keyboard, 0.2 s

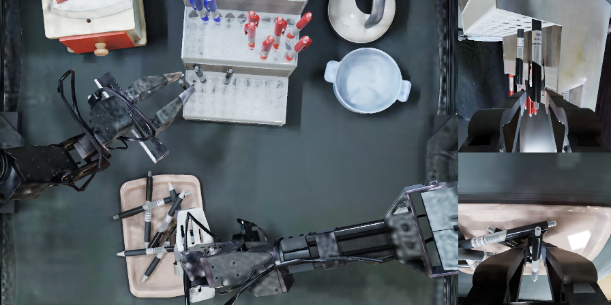R -86 827 -154, -35 94 -4, 13 0 -99, 13. L -68 700 122, 80 13 58, -59 0 81, 19. Camera 852, 1 100 2, 100 -1 0

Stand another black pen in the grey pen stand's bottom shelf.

R> d1 r14 x13 L> a13 r6 s5 i4 q1 j3 x1
